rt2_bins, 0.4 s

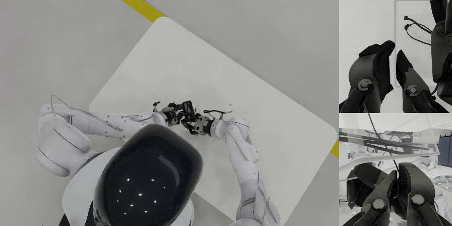R 335 60 109, -26 79 -55, -94 -33 -3, 1. L 370 92 108, 70 -22 -68, -55 -77 -32, 1. Camera 120 -34 1454, 15 12 -98, 61 -79 0

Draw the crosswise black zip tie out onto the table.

0 120 128 132 135 116 135 255 128 128 128 128 128 128 255
